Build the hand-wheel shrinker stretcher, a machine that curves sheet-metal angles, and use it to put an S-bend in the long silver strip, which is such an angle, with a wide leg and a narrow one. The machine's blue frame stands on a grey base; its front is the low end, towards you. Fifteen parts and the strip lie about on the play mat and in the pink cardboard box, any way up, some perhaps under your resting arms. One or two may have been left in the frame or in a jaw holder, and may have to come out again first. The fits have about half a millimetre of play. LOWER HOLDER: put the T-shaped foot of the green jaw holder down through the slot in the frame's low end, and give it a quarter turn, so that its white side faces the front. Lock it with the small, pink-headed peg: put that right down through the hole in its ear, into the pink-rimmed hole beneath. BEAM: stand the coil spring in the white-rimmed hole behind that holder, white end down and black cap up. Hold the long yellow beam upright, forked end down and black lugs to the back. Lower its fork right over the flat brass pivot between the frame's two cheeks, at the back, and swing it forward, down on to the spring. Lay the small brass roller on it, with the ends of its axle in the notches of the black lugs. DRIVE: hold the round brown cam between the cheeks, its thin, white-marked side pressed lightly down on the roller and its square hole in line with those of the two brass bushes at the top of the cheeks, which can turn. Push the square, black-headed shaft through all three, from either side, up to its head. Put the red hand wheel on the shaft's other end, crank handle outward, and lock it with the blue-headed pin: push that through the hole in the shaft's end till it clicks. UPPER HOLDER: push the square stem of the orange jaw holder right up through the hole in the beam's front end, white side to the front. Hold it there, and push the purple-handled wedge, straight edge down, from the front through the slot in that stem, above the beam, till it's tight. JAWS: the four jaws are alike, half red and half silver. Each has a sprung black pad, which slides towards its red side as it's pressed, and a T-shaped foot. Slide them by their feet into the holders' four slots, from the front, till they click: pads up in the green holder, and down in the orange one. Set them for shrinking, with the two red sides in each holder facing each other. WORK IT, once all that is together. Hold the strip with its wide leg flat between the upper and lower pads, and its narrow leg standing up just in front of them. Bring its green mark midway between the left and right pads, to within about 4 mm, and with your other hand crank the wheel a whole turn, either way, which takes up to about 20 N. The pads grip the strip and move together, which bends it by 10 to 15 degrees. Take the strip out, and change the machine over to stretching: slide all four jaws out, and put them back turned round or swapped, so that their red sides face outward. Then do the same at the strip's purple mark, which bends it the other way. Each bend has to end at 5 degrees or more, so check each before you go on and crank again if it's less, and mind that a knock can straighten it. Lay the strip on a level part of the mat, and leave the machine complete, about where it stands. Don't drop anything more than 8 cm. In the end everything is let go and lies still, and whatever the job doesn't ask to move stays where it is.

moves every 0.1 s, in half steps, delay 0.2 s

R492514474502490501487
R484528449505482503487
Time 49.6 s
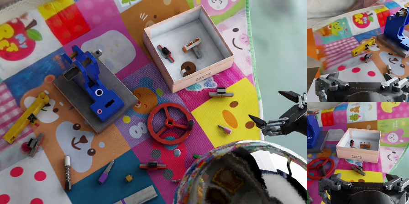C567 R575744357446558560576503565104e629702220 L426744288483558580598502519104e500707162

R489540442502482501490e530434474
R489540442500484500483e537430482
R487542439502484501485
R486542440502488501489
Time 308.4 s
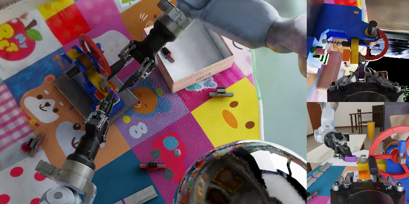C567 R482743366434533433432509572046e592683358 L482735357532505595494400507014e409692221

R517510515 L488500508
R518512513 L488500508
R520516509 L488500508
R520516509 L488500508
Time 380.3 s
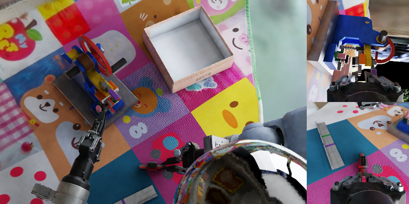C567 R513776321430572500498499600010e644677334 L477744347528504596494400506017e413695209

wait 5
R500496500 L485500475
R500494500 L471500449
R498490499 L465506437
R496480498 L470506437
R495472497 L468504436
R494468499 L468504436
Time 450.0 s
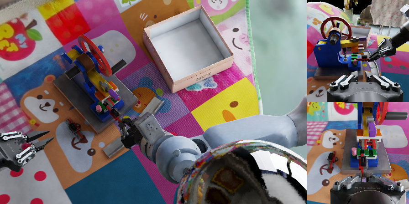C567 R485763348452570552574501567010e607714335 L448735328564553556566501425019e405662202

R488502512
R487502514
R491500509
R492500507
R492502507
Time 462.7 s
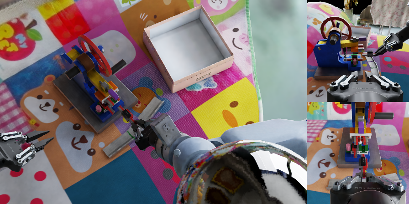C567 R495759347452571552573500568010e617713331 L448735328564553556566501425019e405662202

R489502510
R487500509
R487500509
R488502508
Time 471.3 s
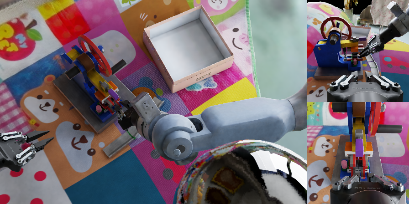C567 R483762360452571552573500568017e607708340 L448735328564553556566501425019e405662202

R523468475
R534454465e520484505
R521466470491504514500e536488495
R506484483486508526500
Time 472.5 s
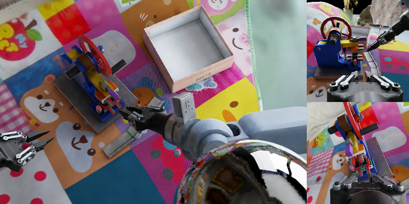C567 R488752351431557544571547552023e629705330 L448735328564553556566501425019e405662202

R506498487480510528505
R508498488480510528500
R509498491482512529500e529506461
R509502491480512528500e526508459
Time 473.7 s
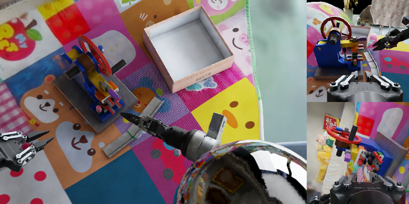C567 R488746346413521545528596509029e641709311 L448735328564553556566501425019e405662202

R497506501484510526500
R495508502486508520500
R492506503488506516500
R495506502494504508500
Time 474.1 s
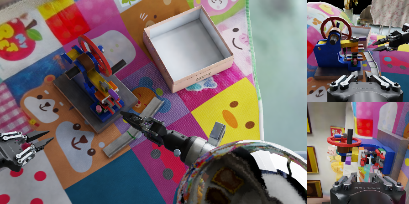C567 R487745346413510549509600497029e640714303 L448735328564553556566501425019e405662202

R498506499
hold
hold
hold
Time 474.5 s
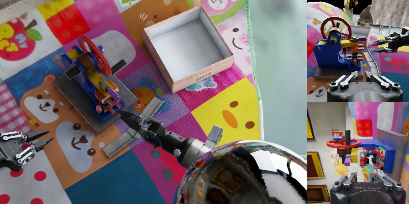C567 R486746346414508550505600494029e638717302 L448735328564553556566501425019e405662202

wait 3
R491500515
R482500529
R486500525
R486502520
R483504518498502499500
R482502520
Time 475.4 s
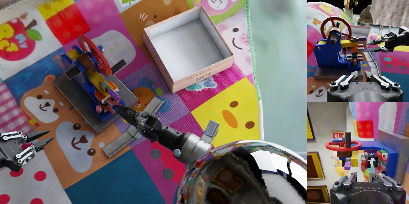C567 R483746350414508551505600494029e636718303 L448735328564553556566501425019e405662202

R488502512
R490504511
R489502508
R488502508
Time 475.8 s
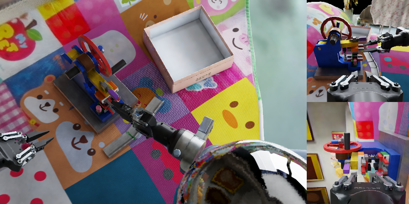C567 R481746353415508552505600494029e633720304 L448735328564553556566501425019e405662202

R489502506
R490502507
R491504505
R492502503
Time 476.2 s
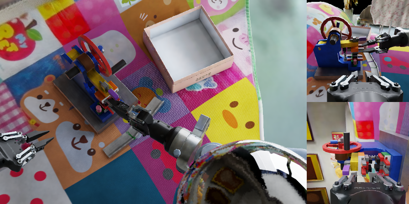C567 R479746354415507552505600494029e631721304 L448735328564553556566501425019e405662202

R495502502
R497502501
hold
R498502499501500498471
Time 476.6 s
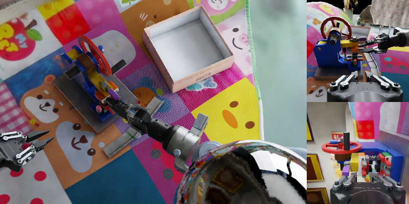C567 R478746355415507552505600494029e630722304 L448735328564553556566501425019e405662202

R498502499500500500471
R498500499500498500482
R498500499498498499491
R500500500500500500491
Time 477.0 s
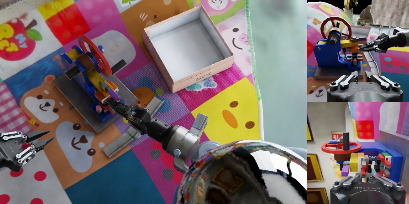C567 R477747355415508551505600494010e630722304 L448735328564553556566501425019e405662202

R500500500500500500491e502502492
hold
hold
hold
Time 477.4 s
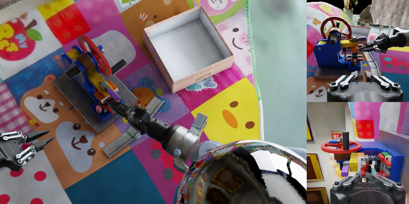C567 R477747355414508551505600494010e630722304 L448735328564553556566501425019e405662202

hold
R504500495
R507500494
R510498489
R513498486
R519498478
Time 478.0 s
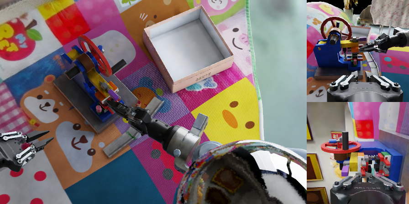C567 R478747355415508551506600494010e631722303 L448735328564553556566501425019e405662202

R523498475
R521498474
R520496476
R516496479
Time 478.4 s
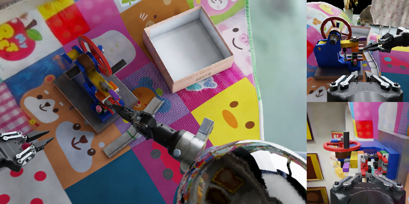C567 R482746351415508551506600494010e634720302 L448735328564553556566501425019e405662202

R510490487
R507492490
R509492491
R510492489
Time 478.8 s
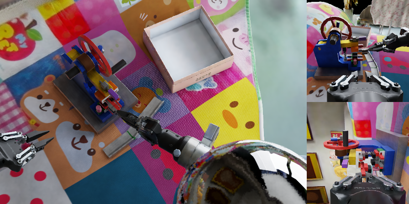C567 R485747348415509551506600494010e637718300 L448735328564553556566501425019e405662202

R510490489
R508490488e509498485
R506492492e507500485
R504494497
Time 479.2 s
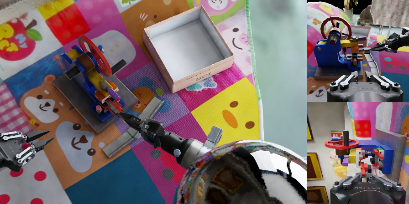C567 R487746346414509551506600494010e638717299 L448735328564553556566501425019e405662202

R500492500
R498492499
R498492499
R498494499
R498494499
R498494499
R498494499
R498494499
R498494499
R498494499
R500496500
hold
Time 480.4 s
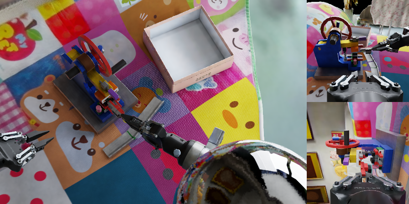C567 R487746345415508551506600494010e639717298 L448735328564553556566501425019e405662202

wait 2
R518480484500498496491 L505502503496494489500
R535462468497496492491 L511504505493488481500
R538454460495496491491 L512510503491488481500
R542464458494496493491 L514508502492490479500
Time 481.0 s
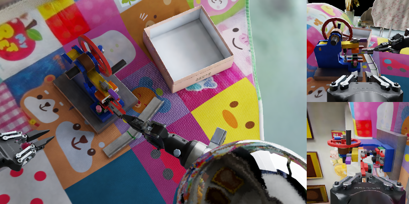C567 R490743343414511550509599494010e643713299 L449735328564550558569495428019e405662202

R550474455495494491491 L514506504492488479500
R556482451496494489491e553430490 L514508504492488479500
R558484456496494489491e551422491 L516508503492488479505
R563490459494494489491 L518510504492488479505
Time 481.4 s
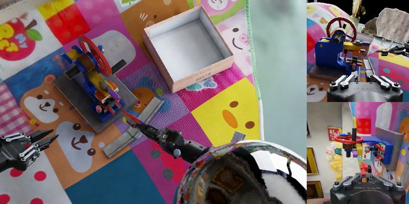C567 R499737335413517547515599492010e652701300 L451735329566544561572483433019e405663203

R563490463494494489491 L518508504492488479500
R565496488493492486491 L522508506493488477500
R567502512492490483491 L523508507491488476500
R561504522497492483491 L524510505492490479500
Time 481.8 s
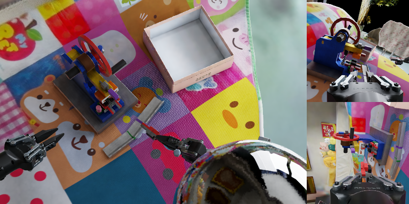C567 R513735328413527541524596488010e661679303 L454736331566536565575466443023e405665204

R538510537496492485491 L524508505494490480500
R522518557495492487491 L526508506492488479500
R522520576498494486491 L526508506492488479500
R518538570498494486491 L528506506493490477506
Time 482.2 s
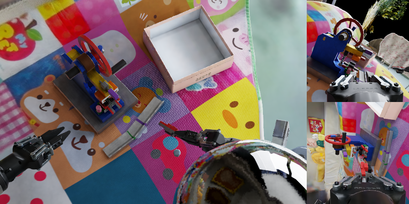C567 R521737334414538534535593486010e662660311 L458737333565529570573452451023e405667205

R512548565500494487491 L530508507491488476506
R511552562499498488491 L527510508492488479500
R509530542499500493491 L532508508492488474500
R506512520 L537510511490484469500
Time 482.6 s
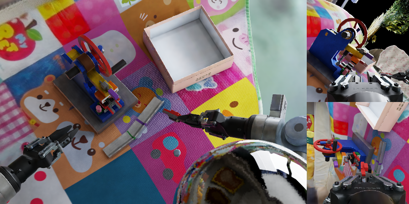C567 R523745346416546529544589485010e662659312 L462738334563523574569439460029e405670206

R504504506 L541512510489482466500
R503504504 L541512510489484466500
R503504504 L541512512488484468500
R503504504 L538512513488482468500e512544503
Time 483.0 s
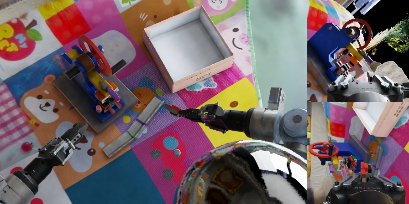C567 R524746348416547529544588485010e662661311 L468740338557515581557422473029e406675208

R503504504 L541510510489484466500e513546501
R503504504 L538508513489482466500
R503502504 L535508514491482467500
R503502504 L536506512491484467500
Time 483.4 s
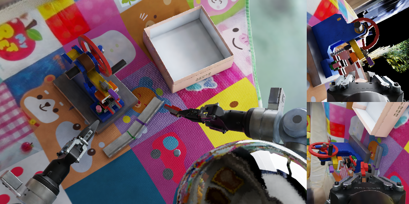C567 R524746348416547529545588485010e662661311 L473742340550510586543411485029e407681209

L532508513489484466500
L531506514489482466500
L529506514491482467500
L526504510492484470500
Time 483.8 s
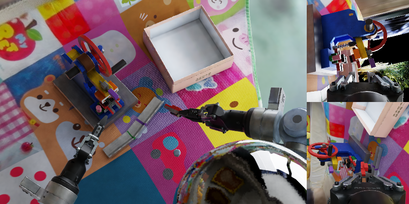C567 R524746348417547529545588485010e662662311 L479744344538505592519402498029e410690211

L517502506493490481500
L515498507497494488500
L508498511497494488500
L511500510497494488500
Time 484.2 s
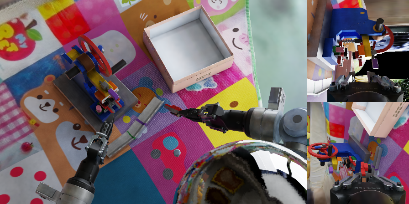C567 R524747348417547529545588485010e662662311 L482744346531505595505400503029e413696212

L510500511498494490500
L513500510496496489500
L509500509496496489500
L506498505498498495500e511514494
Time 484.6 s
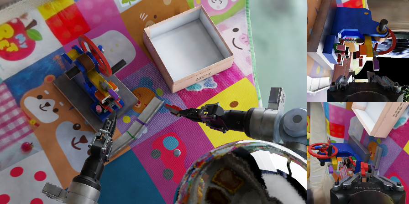C567 R524747348417547529545588485010e662661311 L484745348528505596497400506029e414699212

L505498503e508510493
L502496501
L504498500
L504498500
